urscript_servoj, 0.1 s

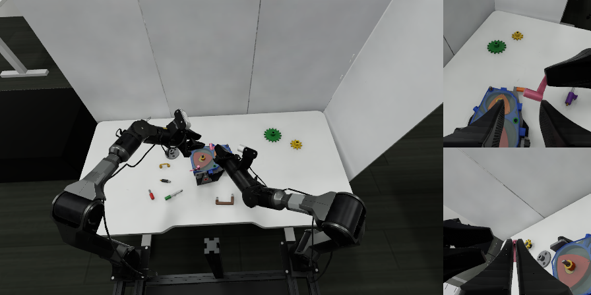R joints 56 85 -37 39 -41 20, 311 -29 270, 87 49 -9, 26 -60 -76, 2. L joints -21 88 -75 -50 52 71, 334 41 286, 26 -75 -61, -94 -34 3, 34. Camera -154 -43 970, 56 1 -83, -2 -100 -2
servoj([0.9853, 1.4780, -0.6516, 0.6793, -0.7233, 0.3435]) # right
rq_move(249) # right
servoj([-0.3580, 1.5438, -1.3069, -0.8733, 0.9100, 1.2445]) # left
rq_move(168) # left

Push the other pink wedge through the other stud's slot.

rq_move(255) # right
servoj([-0.3179, 1.5955, -1.3238, -0.9632, 0.9176, 0.9805]) # left
